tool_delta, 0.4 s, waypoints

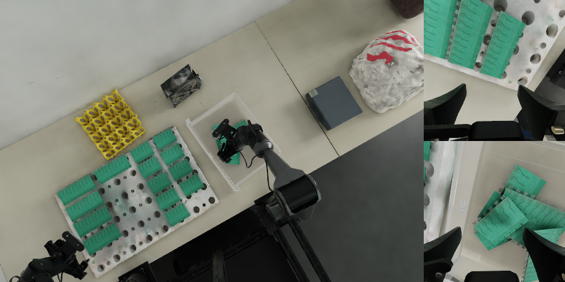R 73 1038 138, -23 97 -8, 61 21 76, 98. L -468 983 -245, 1 100 -1, 78 -1 -63, 82. Camera 1111, 0 99 15, 100 0 0

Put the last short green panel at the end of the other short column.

R507507500499501426501 L500500500500500500499
